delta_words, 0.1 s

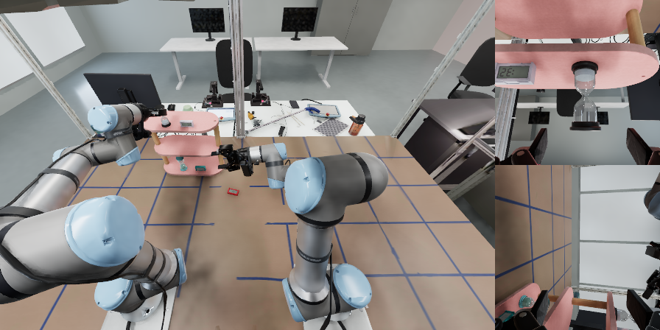R -154 612 596, -98 21 -1, -21 -98 -1, 88. L -420 452 756, 5 47 88, -100 0 6, 88. Camera 917, 0 73 68, 100 0 0

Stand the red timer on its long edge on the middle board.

R right 0 close 1 L left 4 up 49 near 72 tipaway 0
